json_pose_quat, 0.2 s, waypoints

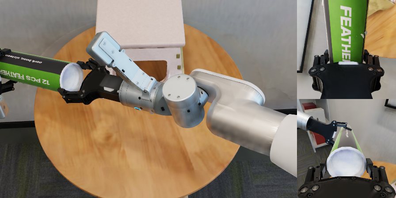R 561 167 235, 41 85 -32, 90 -43 0, 67. L 635 344 170, 79 -50 -37, -48 -11 -87, 67. Camera 157 4 859, 50 1 -87, 1 -100 -1
{"right": {"position": [0.561, 0.167, 0.235], "rotation": [0.311, -0.688, -0.435, -0.491], "gripper": 0.067}, "left": {"position": [0.635, 0.344, 0.170], "rotation": [0.181, -0.519, 0.644, -0.532], "gripper": 0.067}}

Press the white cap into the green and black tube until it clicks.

{"right": {"position": [0.559, 0.165, 0.237], "rotation": [0.311, -0.688, -0.434, -0.491], "gripper": 0.026}, "left": {"position": [0.634, 0.336, 0.172], "rotation": [0.174, -0.512, 0.646, -0.538], "gripper": 0.026}}
